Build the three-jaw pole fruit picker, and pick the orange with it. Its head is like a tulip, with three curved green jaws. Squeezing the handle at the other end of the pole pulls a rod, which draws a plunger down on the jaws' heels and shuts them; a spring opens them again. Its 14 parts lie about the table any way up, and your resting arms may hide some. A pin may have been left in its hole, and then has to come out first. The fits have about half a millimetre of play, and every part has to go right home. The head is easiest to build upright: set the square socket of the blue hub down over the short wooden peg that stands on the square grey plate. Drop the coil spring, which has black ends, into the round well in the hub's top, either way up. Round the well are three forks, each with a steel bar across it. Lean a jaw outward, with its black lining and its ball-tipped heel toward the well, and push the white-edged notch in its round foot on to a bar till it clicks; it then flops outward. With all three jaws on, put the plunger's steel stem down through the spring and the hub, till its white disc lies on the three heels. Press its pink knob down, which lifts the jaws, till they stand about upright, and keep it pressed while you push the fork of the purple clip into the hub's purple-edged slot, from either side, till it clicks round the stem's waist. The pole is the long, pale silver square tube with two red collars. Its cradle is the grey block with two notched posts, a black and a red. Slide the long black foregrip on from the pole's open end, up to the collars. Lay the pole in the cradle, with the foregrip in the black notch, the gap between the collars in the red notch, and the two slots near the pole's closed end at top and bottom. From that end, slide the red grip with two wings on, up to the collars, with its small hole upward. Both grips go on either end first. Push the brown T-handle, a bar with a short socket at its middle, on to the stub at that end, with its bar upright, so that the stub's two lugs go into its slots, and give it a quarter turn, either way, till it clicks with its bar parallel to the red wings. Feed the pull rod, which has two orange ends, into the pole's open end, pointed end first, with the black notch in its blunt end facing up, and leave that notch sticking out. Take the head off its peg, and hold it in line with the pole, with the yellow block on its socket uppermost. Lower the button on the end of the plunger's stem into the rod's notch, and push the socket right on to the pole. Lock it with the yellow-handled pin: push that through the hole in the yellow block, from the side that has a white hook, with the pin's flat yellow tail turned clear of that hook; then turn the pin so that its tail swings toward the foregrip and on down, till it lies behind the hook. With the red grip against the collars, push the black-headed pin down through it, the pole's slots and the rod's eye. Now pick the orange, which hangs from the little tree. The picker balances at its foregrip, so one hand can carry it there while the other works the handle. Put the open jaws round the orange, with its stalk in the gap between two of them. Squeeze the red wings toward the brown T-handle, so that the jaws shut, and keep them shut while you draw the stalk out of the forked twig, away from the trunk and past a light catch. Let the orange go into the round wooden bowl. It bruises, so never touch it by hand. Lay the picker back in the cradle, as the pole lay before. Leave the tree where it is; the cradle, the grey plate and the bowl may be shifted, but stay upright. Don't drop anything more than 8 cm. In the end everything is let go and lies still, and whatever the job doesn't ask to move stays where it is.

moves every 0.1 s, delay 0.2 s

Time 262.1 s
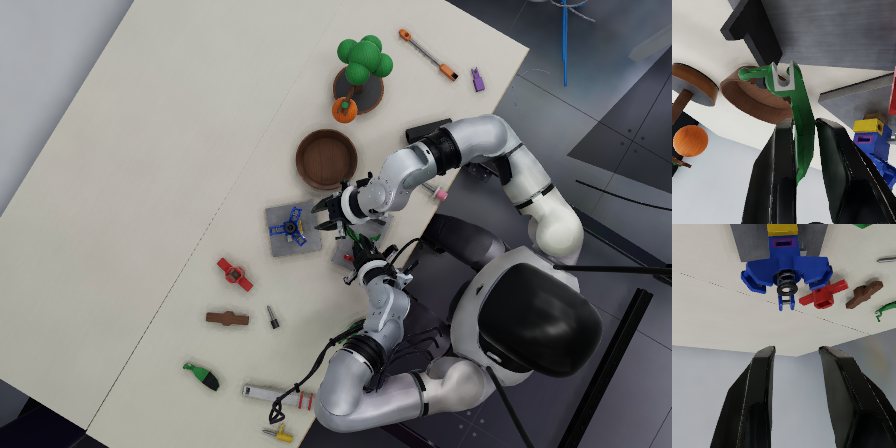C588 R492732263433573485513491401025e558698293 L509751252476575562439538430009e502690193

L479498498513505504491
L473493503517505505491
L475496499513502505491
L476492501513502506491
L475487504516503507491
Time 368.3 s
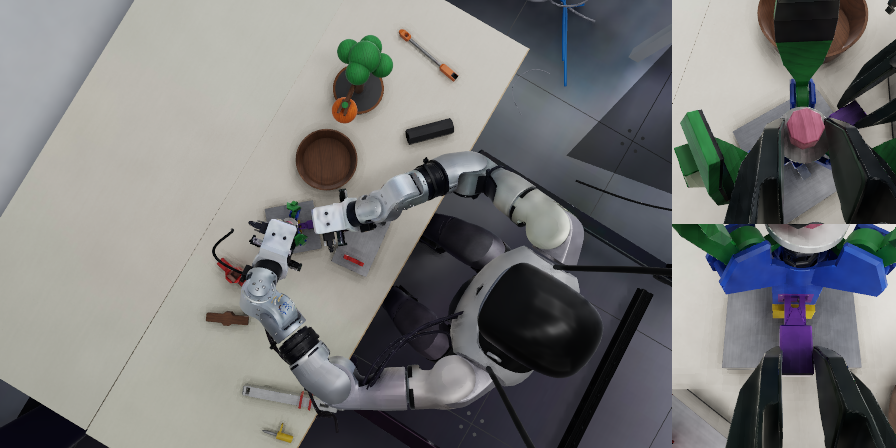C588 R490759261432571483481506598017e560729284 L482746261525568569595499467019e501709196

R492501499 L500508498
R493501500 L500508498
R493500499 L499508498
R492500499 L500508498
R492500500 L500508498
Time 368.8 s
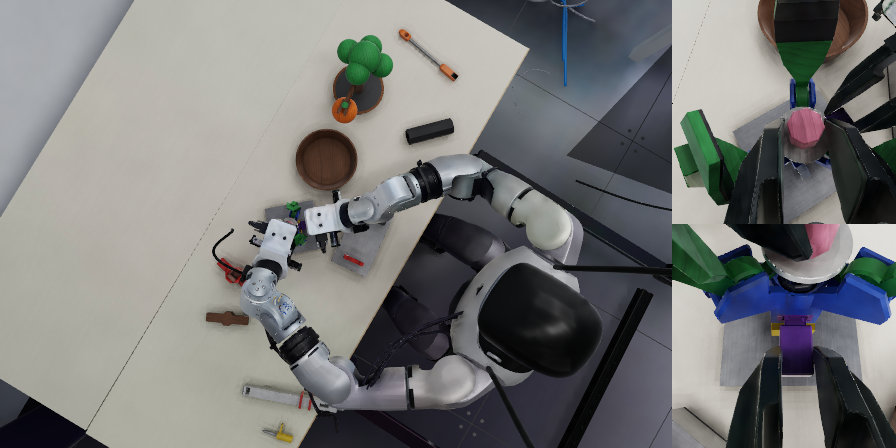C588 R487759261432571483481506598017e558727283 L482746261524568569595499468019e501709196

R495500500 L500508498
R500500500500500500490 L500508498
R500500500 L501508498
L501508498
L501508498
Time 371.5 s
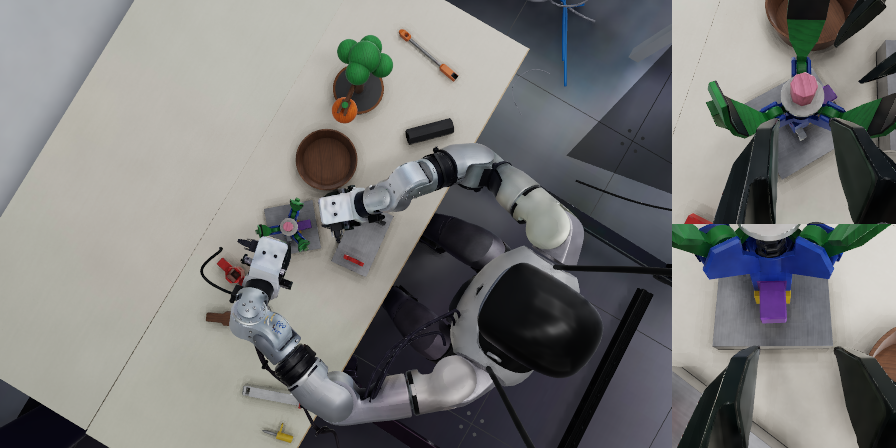C588 R495755267433572484482505598043e564727288 L478738252523570568595499469025e501704190

R532496519498498501500 L500494484503487500505
R519495510498498501500 L502497492502491499500
R519496511498498502500 L503498492502491500500
R523498515498498501500 L502500488503489500500
R529499524 L502500483503486500500
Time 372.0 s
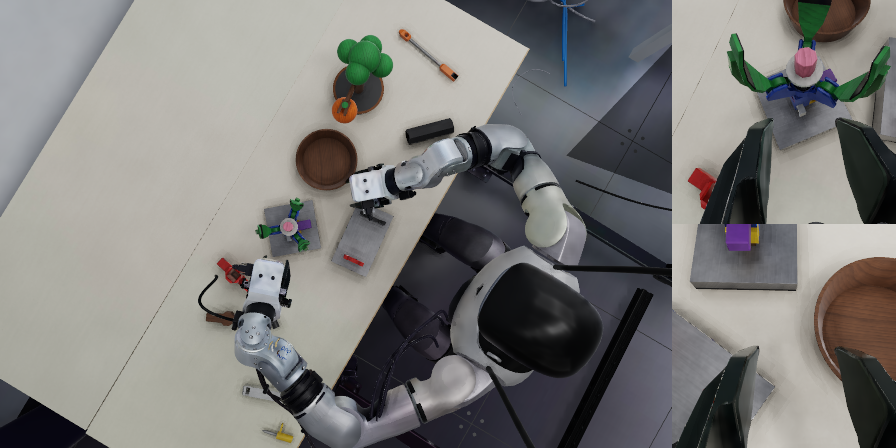C588 R508753276433572482480505598043e578726296 L477734245513569571598500482032e504701181

R516496514 L503498492503491500500
R517497514 L503498491503491500500
R522499518499499502500 L502501486503489500500
R530501526 L502502480503486501500
R516497516500499503500 L503499490503491501500
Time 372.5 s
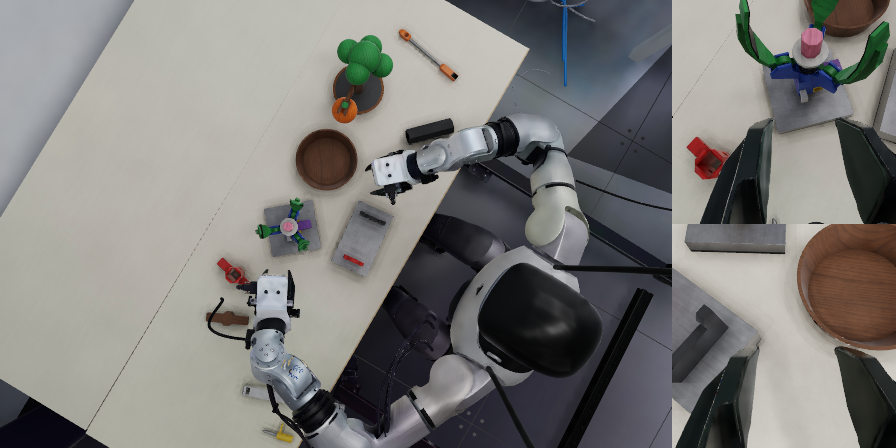C588 R520754283434573480478507597043e590723299 L477735239500568574600502499032e508699173

R515497516501499504500 L504498492503491501500
R520500520500499503500 L503500488503489501500
R529503528 L503503480503486500500
R515498520 L502500489503491501500
R515498521502500503500 L503501490503491501500
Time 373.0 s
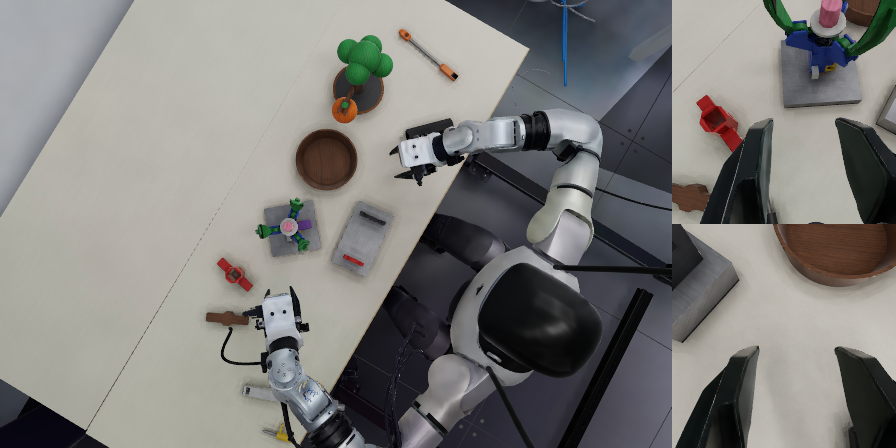C588 R532757291435573479477507597043e604717298 L478736231485566573598503517032e515695165

R521501524 L502504484502488501500
R530506530e522492491 L503508476502485500500
R516500523502500503500e513498494 L503505486503490500500
R516500524502500503500 L504506486503490500500
R523504526 L504508482502487500500
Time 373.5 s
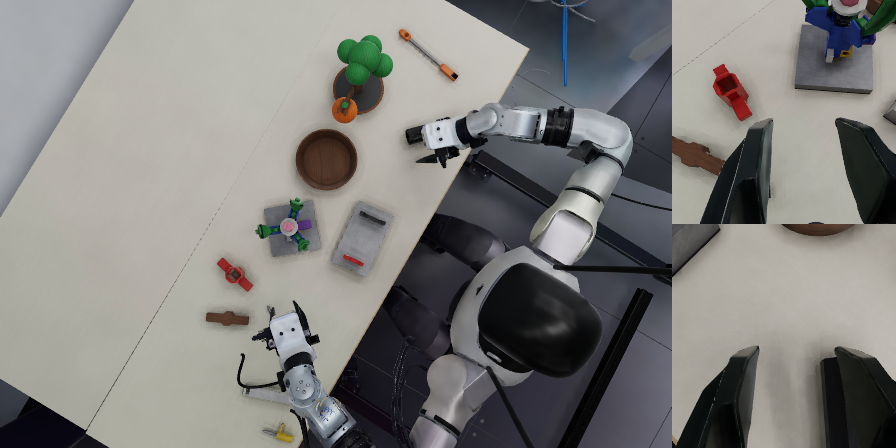C588 R543759300434572479476507597043e614712295 L480737224471563572594504534032e522688161

R531509530501501500500 L504511475501484500500
R530509531 L507514471503482500500
R530511530502500501500 L508517464503479500500
R521508521 L510518461503477500500
R512504513 L511520459503477500500
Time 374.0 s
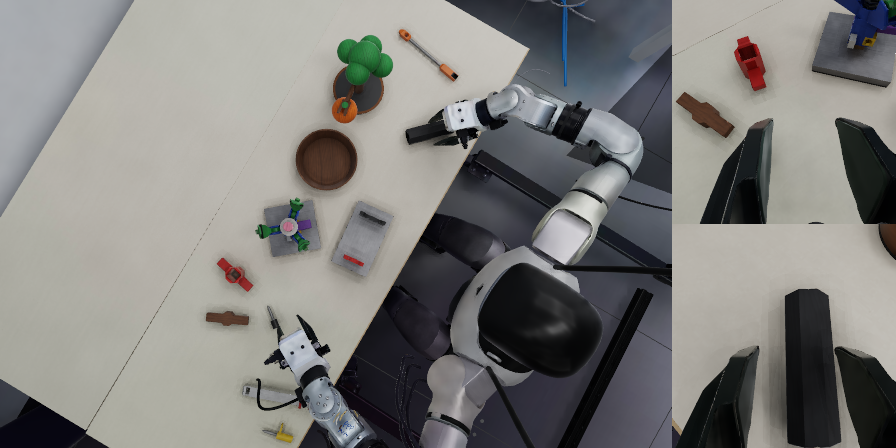C588 R552762309433570478475507597043e617713293 L481740217456560567585505552032e528682161

R506502505 L509515471501484500500
R504501504 L510516470501485500500
R504501503 L511518465500482500500
R504501503 L510517469500485500500
R503501503 L512518469500485500500
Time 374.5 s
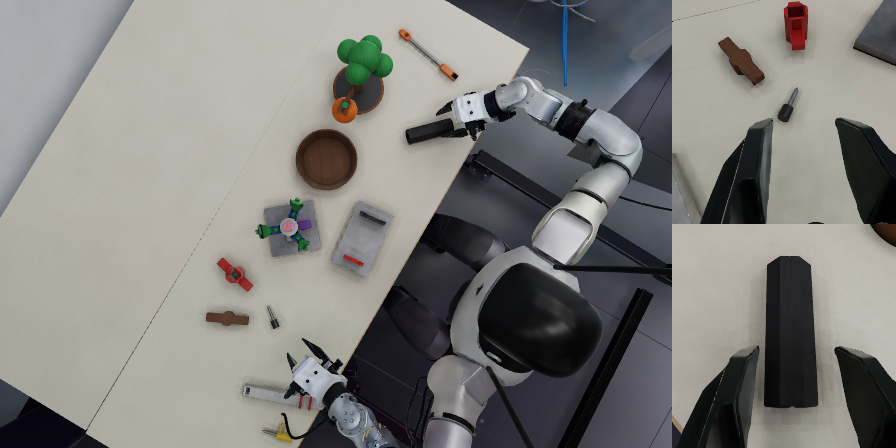C588 R555764313432570478474505597043e618714292 L484745204438556555568503574032e530680161

R501500502 L514521465500483500500
L514519468499485499500
L514518466499485499500
L516521462499484499500
L516521465499485499500
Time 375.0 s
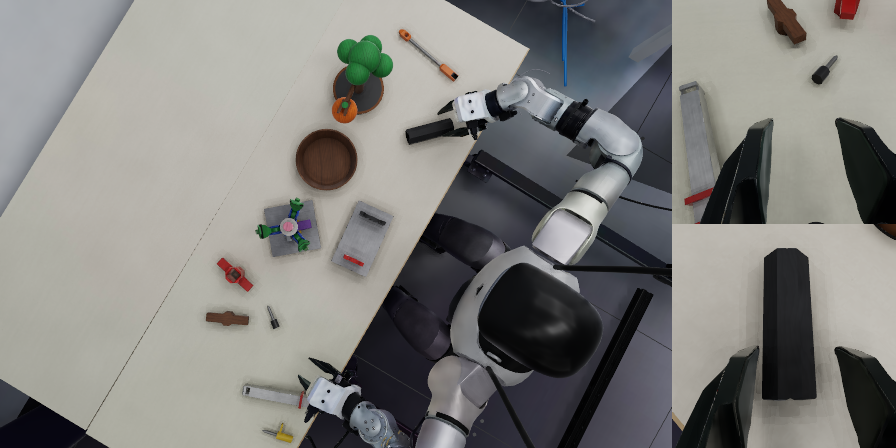C588 R556764313433571479475505597043e618714292 L487751194426553541549501587032e527686159

L516519464499485500500
L517518466499486499500
L518519467498487498500
L514514472497490499500
L513512476497493499500
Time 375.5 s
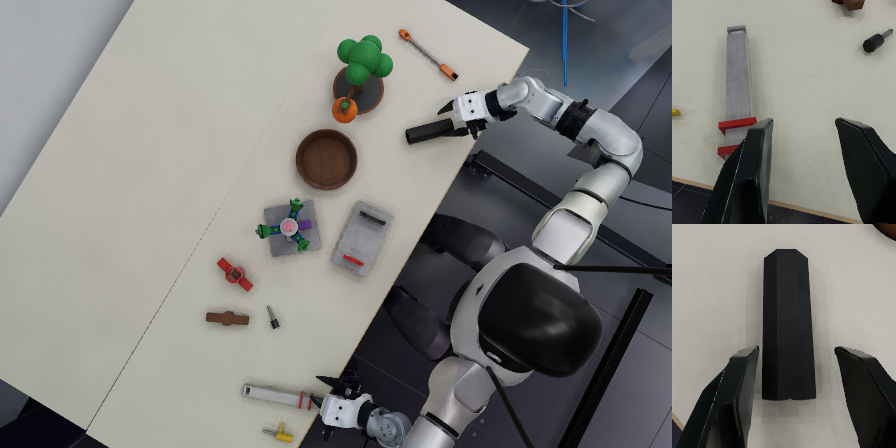C588 R556764313433571479475505597043e618714292 L490759182418551526529498596032e523696158

L513512479497494498500
L514511481498495497500
L513510483497496497500
L513509484497497497500
L513510485497497497500
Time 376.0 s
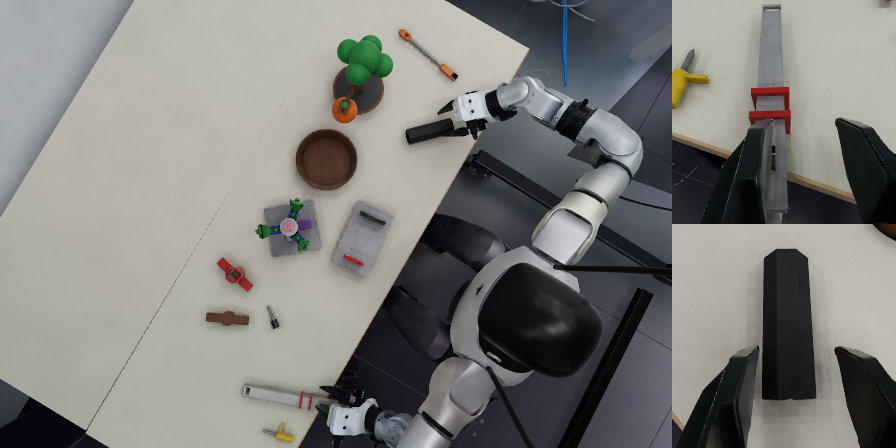C588 R556764313433571479475505597043e618714292 L492763176414549518519497598032e522703157

L513509486497497497500e508504494
L512509486497497497500e509503494
L508506490497499497500
L504504494
L508505492496500497500
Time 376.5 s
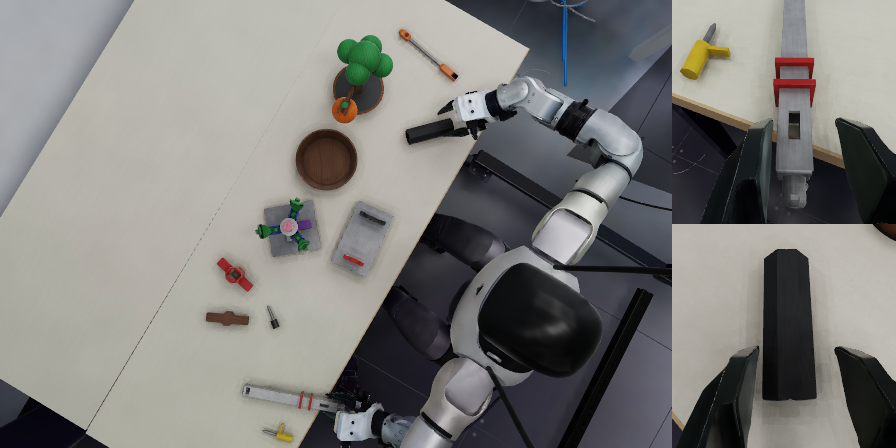C588 R556764313433571479475505597043e618714292 L494765173414549514514497599032e524706156

L509505491496499497500
L510505491497500496500
L511506492497500496500
L508504493497500497500
L505502494498499498500
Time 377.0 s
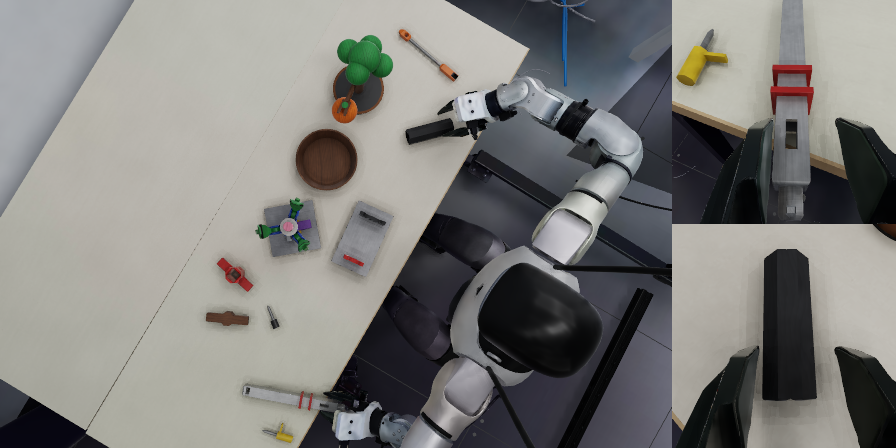C588 R556764313433571479475505597043e618714292 L494765173414549514514496599032e524706156

L503501499
L501500498
hold
hold
hold
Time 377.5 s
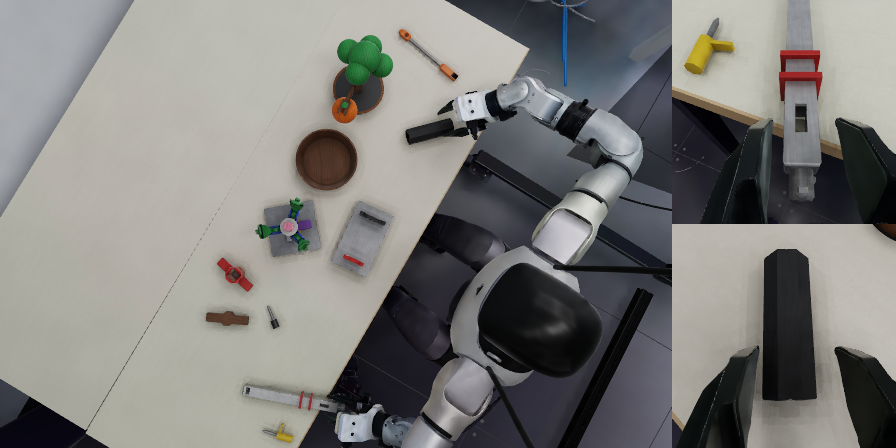C588 R556764313433571479475505597043e618714292 L496766171415551513514499599032e524706156

hold
R496503499501499500500 L493505500499501500500
R492506497502499500500 L488509501
R493506497 L489509499
R495509495501499499500 L491509499
R494508496502499499500 L491509500
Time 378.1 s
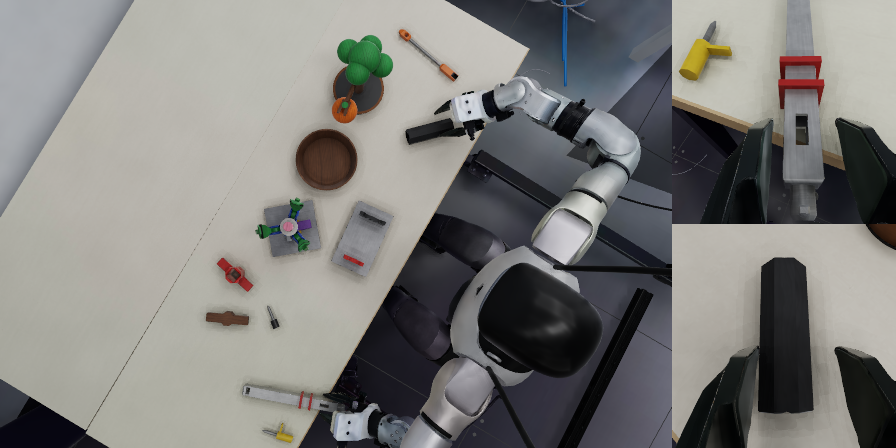C588 R554764313432571480475504597043e617715293 L493767172415551513515498599032e524707156

R493508496 L490508501
R495508496 L491507501
R494508497 L494504501
R494508497 L497503502
R495508498 L498501502e504499497
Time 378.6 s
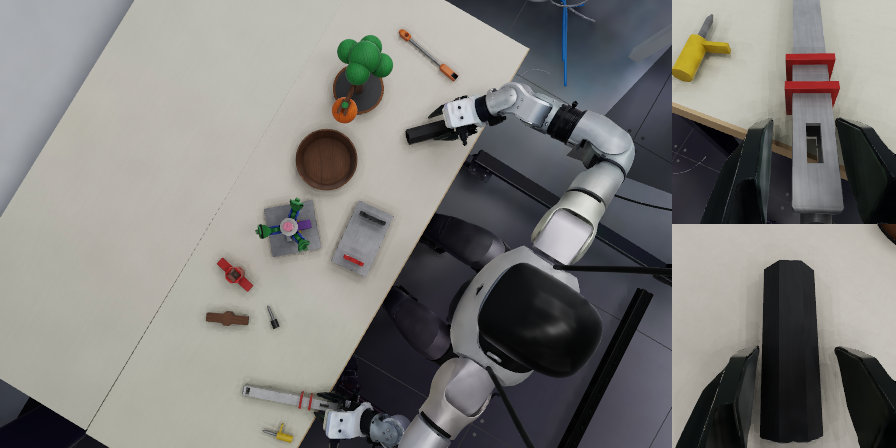C588 R552767312433571480474502597043e616717293 L490770171416552512514499599032e523708157

R497508499 L498501502e505498497
R498506499 L496499503
R499504499 L493497506501502502500
R500502500501499500476 L498499503500502500476
R499501500501499500476 L501501499499501499476
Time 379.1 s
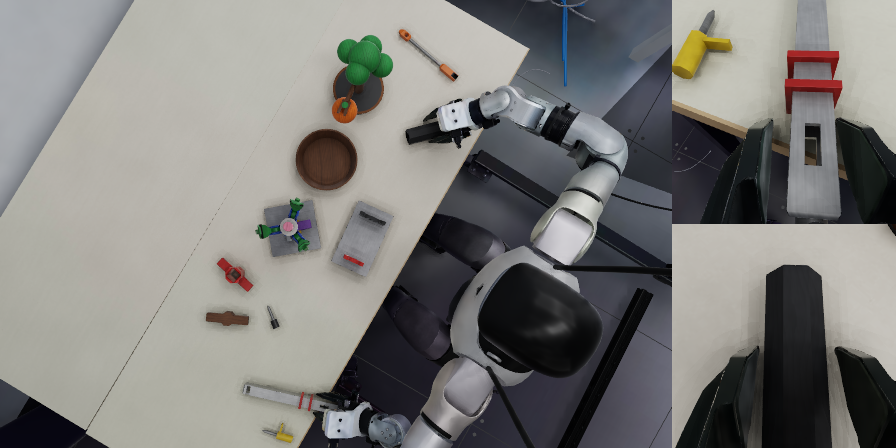C588 R550769311433571480474503597043e615719293 L489771171415552512514499599032e524708156

R499501500501499500486 L500500500500500500487
R499501500500500500489 L500500500500500500489
R500501500500500500489 L500500500500500500489
R500501500500500500489 L500500500500500500489
hold
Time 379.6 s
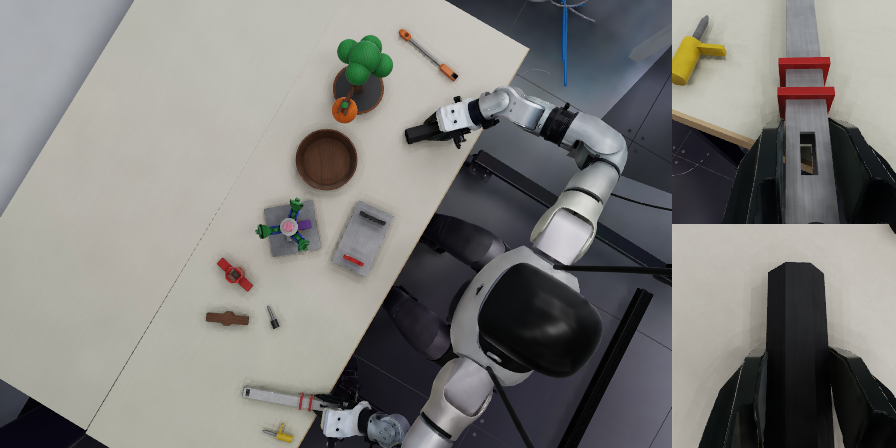C588 R550769311433572480474502596031e615718293 L489771172416552513515499599020e524706156

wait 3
R499488499500499501490 L500485501
R498476497501498501490 L500470502
R497477496 L503470512501507500490
R494484497 L506480522502515499490
R496493499 L507489529502521499490
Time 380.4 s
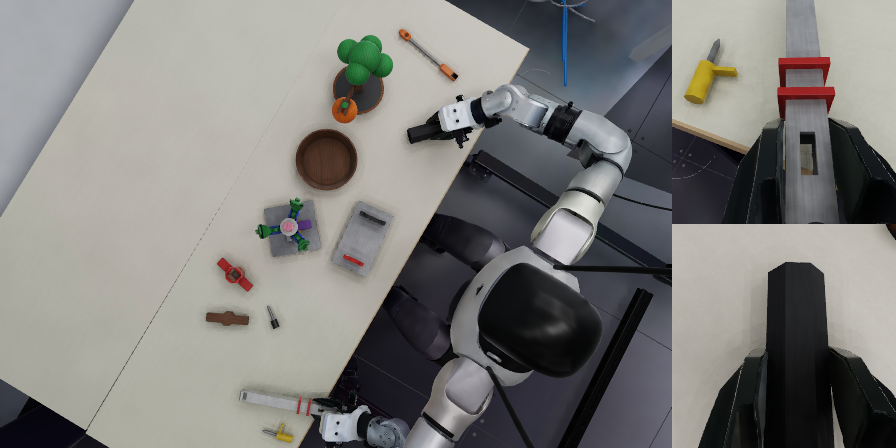C588 R550766310434573480472501596031e615717293 L489765171415552513516502599020e524702156

R498495500 L507492530501522499490
R498496500 L508493531501522499490
R499497500 L506492531501523500490
L506492532502523500490
L506492532502523500490
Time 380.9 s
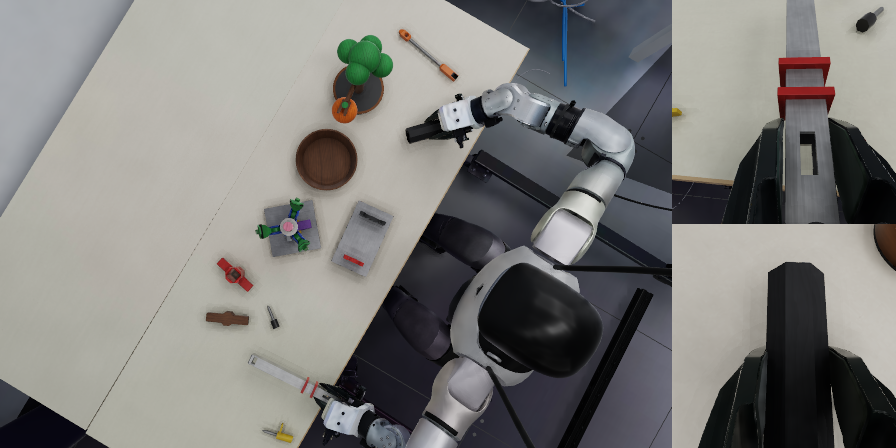C588 R549764310433571480472501596031e615715294 L493760182424553538545500589020e524695158

L505492531501523500490
L505491531501523501490
R496495496504495504490 L506492531501523500490
R492491492508489507490 L506491532501523500490
R489488489512485509490 L505491532501523500490
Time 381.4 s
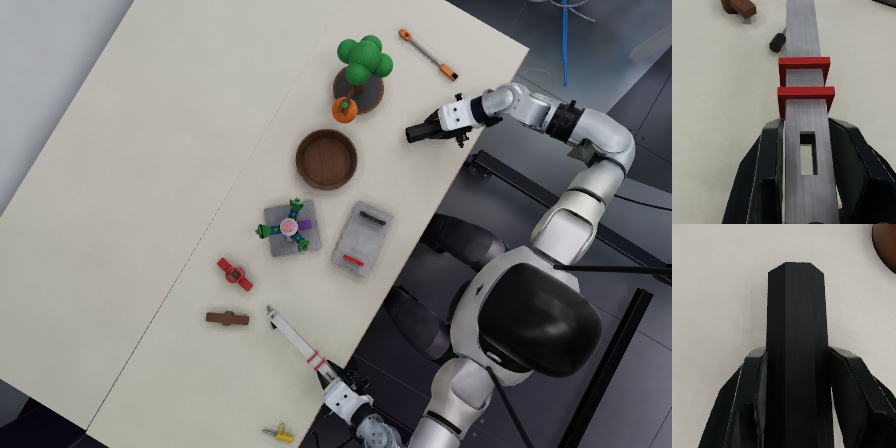C588 R549763310433571480471500596031e616715294 L497757195442553562573499568020e524690159

R487488487513484510490 L505491532502523501490
R487488486513483510490 L506491532502523501490
R487488486513483510490 L505490531502523501490
R487489485512483510490 L504490531501523501490
R487490484512483510490 L504489532501523501490
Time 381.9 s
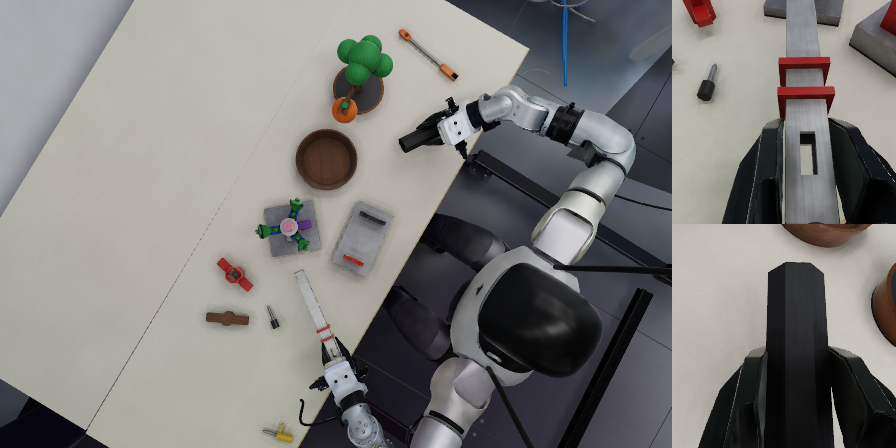C588 R544758306428565476453480586031e616715293 L501754207468553579592498539020e524688160

R488490484512483510490 L504489532501522501490
R488490485512483509490 L504489532502523501490
R488491485512483509490 L504489532502523501490
R488492486512484509490 L504488532502523501490
R489493486512484509490 L503487532502523501490
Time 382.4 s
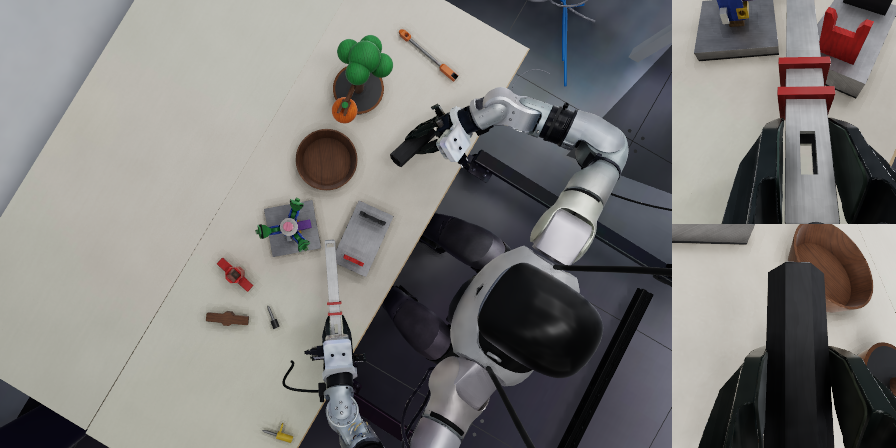C588 R538752299425559469439457566031e614718294 L504751218497553585600497505020e522689160

R489492486512484509490 L503487532502523501490
R490493486511484508490 L502487531502522502490
R491494486510486507490 L502487527502520502490
R493497489507489505490 L500488521502514502490
R494499489504494503490 L500491518502508502490
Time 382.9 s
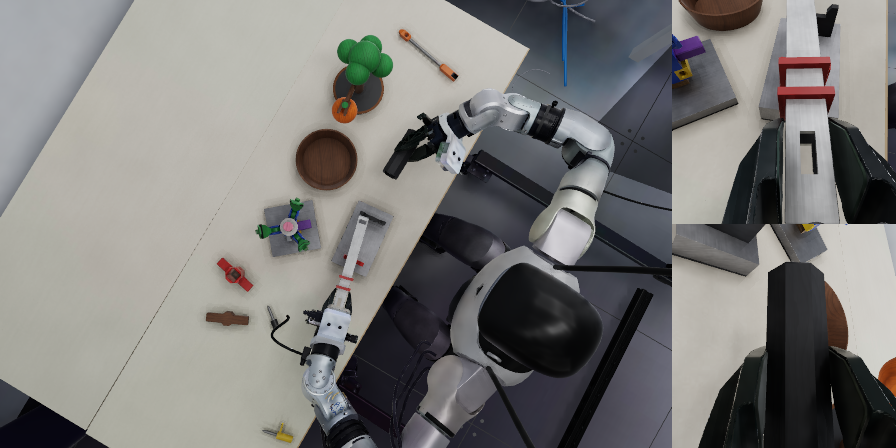C588 R533747294425554461433438541031e609720295 L508748230528552581595495471020e517698162

R495501489502497501490 L501493517503504502490
R495501488 L501492517504503502490
R495500489 L501491516504502503490
R494500490 L501490516505502503490
R494500490500499501490 L502490516505502502490
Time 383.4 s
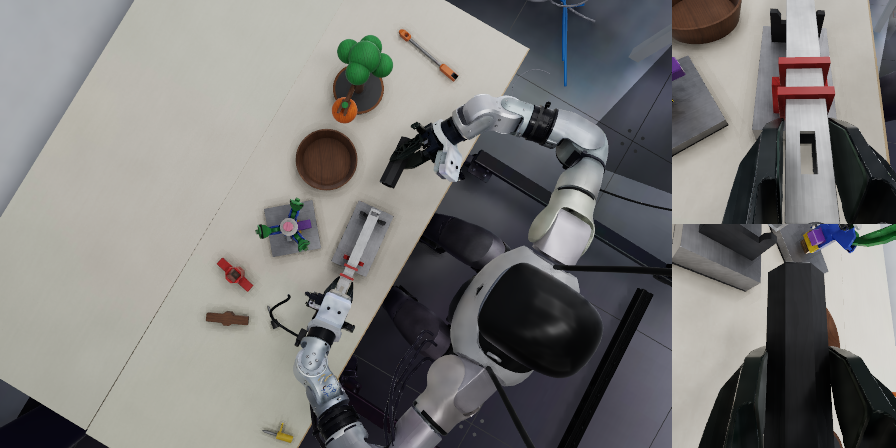C588 R531747289427554459433433532031e608721296 L509749234536554576592494461020e514703165

R494499491 L502490517505502502490
R496499492 L501490515504502502490
R497500494 L500490512504502502490
R498500496 L500489510504502502490
R498501498 L499489509505501502490
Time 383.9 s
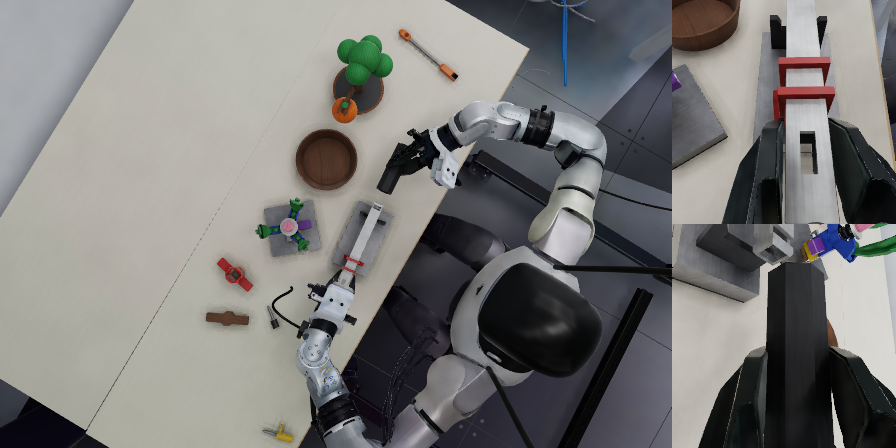C588 R529746287427554458433433531031e607722296 L510750237537554576592494460020e512704166

R498500498 L499488509505501502490
R498500498 L499488509505501502490
R499500498 L500488508505502501490
L500490507504501501490
L500492505503500501490
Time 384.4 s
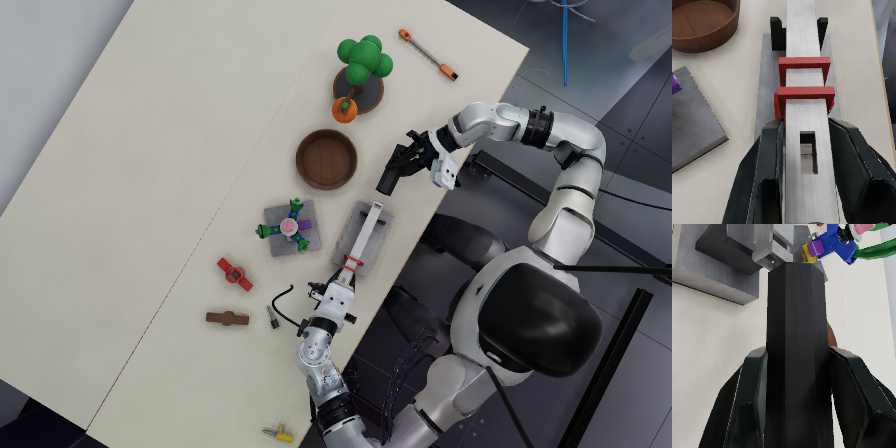C588 R529746286427554458433433531031e607722296 L510750238536554576591495460020e512704166

L500496503
L499498501
hold
hold
hold
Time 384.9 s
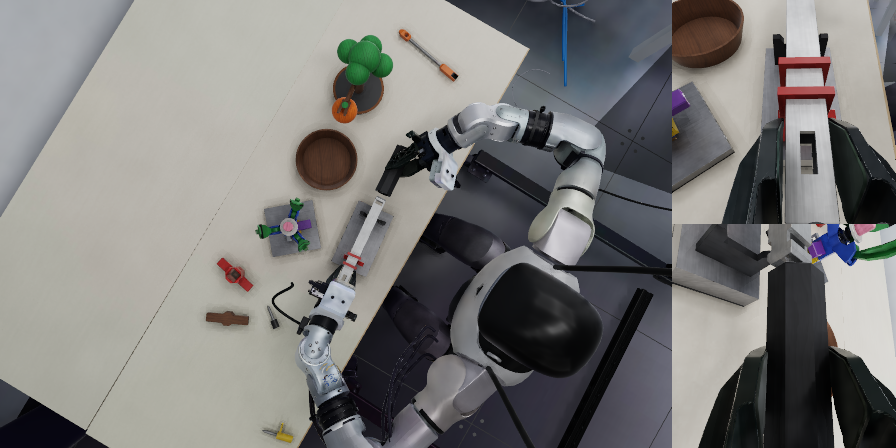C588 R529747286427553458433433531031e607722296 L510747239536551578591497459020e512704166

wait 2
R499502498
R499503497500501501490
R499503496
R499502496
R499501495
R498502494
R498501494
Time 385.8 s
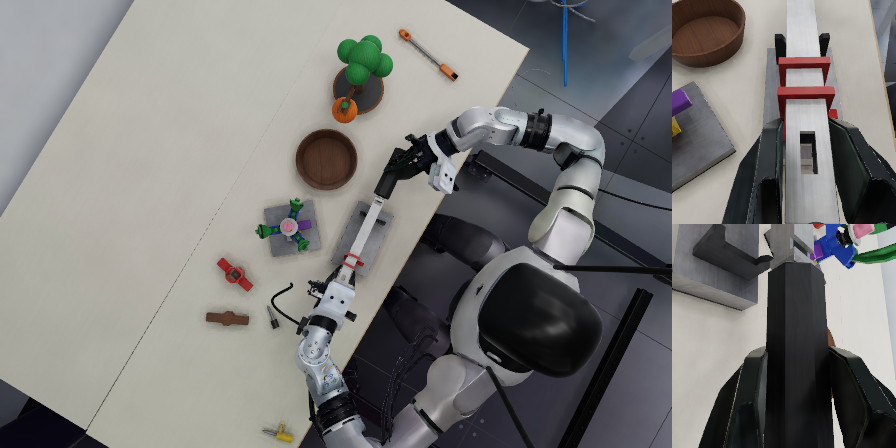C588 R528747284426553459434432532031e607723295 L510747239536552578591497459020e512704166

R497501493
R497501493
R497501493
R497501493
R497500493
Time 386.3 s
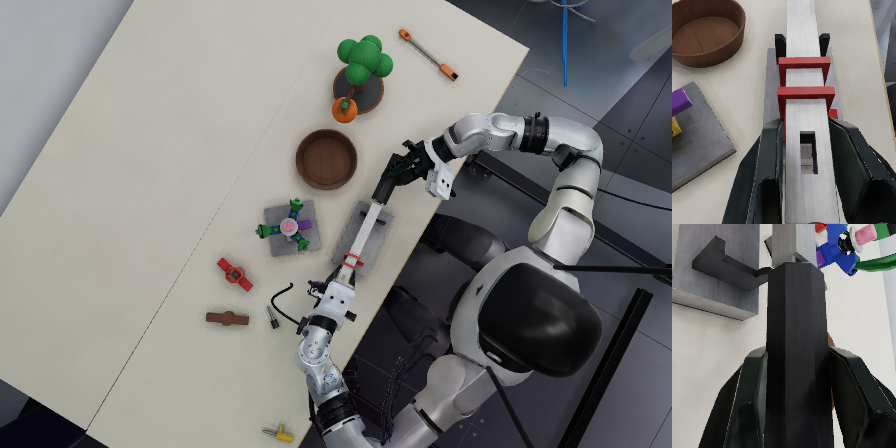C588 R527747282426553459434432532031e606724295 L510747239536552578591497459020e512704166

R498500493
R498501493
R497501493
R497501493
R497501493
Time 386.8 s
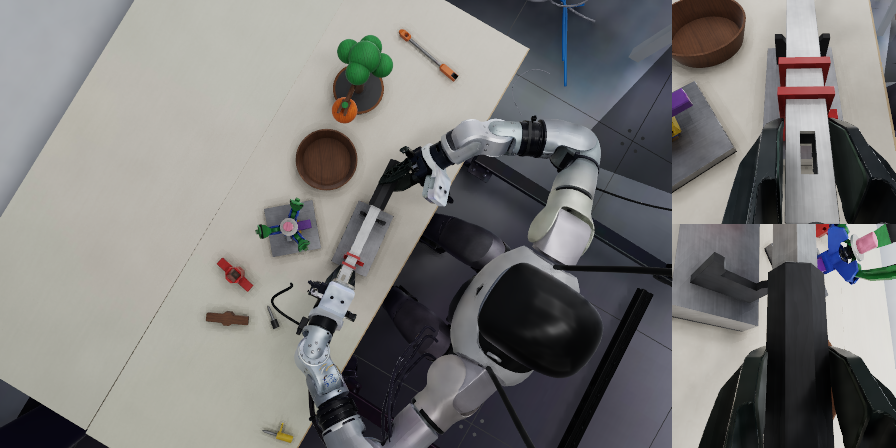C588 R525747279426553459434432532031e606725295 L510747239536552578591497459020e512704166

R497501493
R497501493
R498501493
R497501492
R497501493
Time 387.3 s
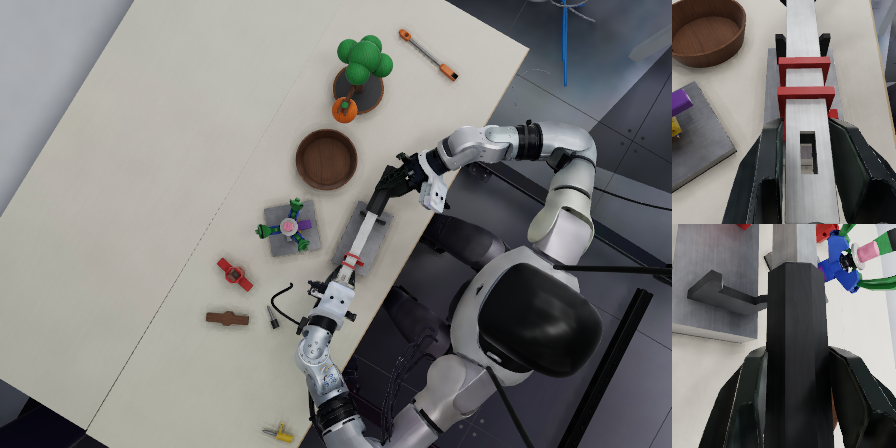C588 R524747276426553459434432532031e604726295 L510747239536552578591498459020e512704166

R497501493
R498501492
R498500491 L502500501
R497499490 L502499502
R500500500500500500490 L503499502
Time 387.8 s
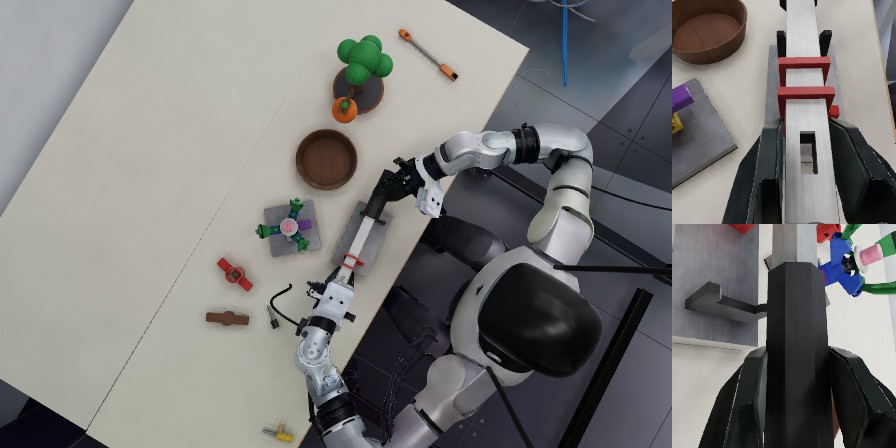C588 R523748274426554460434433533032e603727295 L509748239536552577592497460020e512704166

R500500500 L503499502
L503498503
L503499502
hold
hold
